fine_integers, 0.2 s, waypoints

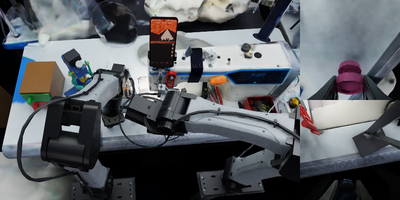R 169 -3 158, 39 -6 -92, -17 -99 0, 20. L 234 187 47, -7 22 -97, -94 -34 -1, 30. Camera -105 65 826, 47 -4 -88, -8 -100 0
16934,-335,15805,30396,-2574,6180,1951,23365,18739,4707,-24476,17122,2847,2970

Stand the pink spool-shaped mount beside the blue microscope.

16923,-291,15766,30347,-2506,6210,1710,23728,18636,3945,-24566,17071,2826,2672
